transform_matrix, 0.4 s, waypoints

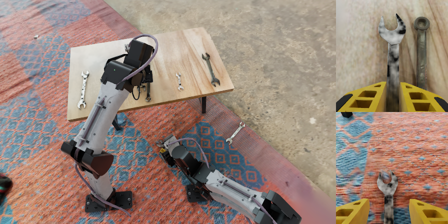R 201 -51 62, 67 47 -57, 55 -83 -3, 39. L 434 31 317, 68 1 -74, 2 -100 0, 12. Camera -39 -49 876, 46 -2 -89, -9 -100 -2
right matrix: 0.489 0.554 0.673 0.201 0.294 -0.832 0.471 -0.051 0.821 -0.033 -0.570 0.062; gripper: 0.039
left matrix: 0.735 0.020 0.677 0.434 0.014 -1.000 0.015 0.031 0.678 -0.001 -0.735 0.317; gripper: 0.012

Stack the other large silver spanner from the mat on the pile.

right matrix: 0.495 0.568 0.657 0.195 0.310 -0.822 0.477 -0.052 0.812 -0.032 -0.583 0.055; gripper: 0.040
left matrix: 0.711 0.020 0.703 0.437 0.029 -1.000 0.000 0.028 0.702 0.020 -0.711 0.326; gripper: 0.000
